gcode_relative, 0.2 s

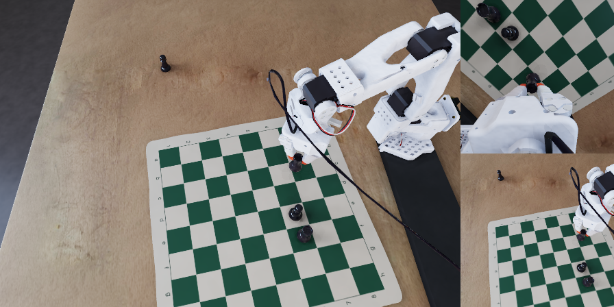R 189 54 56, -3 -1 -100, 85 -53 -2, 11. Camera 293 285 493, 0 -48 -88, -100 5 -3

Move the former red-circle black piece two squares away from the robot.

G91 G1 X7.8 Y0.3 Z-5.3 A-0.2 B0.6 C0.0 S5.3
